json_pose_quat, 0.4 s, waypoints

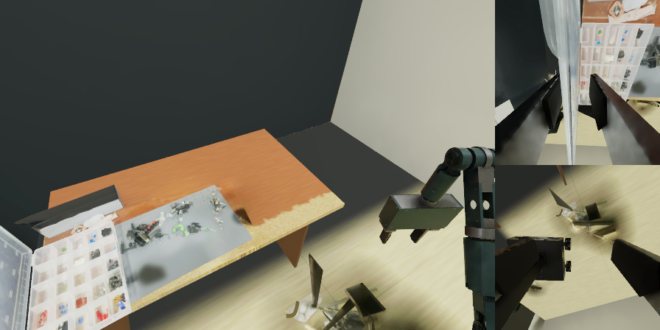R 472 -423 139, -1 -1 -100, 3 -100 1, 80. L 387 623 248, 0 0 -100, 53 -85 -1, 27. Base. Camera 109 0 725, 75 0 -66, 0 -100 0
{"right": {"position": [0.472, -0.423, 0.139], "rotation": [0.004, 1.000, 0.013, -0.004], "gripper": 0.080}, "left": {"position": [0.387, 0.623, 0.248], "rotation": [0.003, -0.962, -0.273, 0.000], "gripper": 0.027}, "base": [0.000, 0.000, 0.000]}

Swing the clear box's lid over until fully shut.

{"right": {"position": [0.471, -0.424, 0.139], "rotation": [0.003, 1.000, 0.014, -0.004]}, "left": {"position": [0.398, 0.604, 0.245], "gripper": 0.026}, "base": [0.000, 0.000, 0.001]}
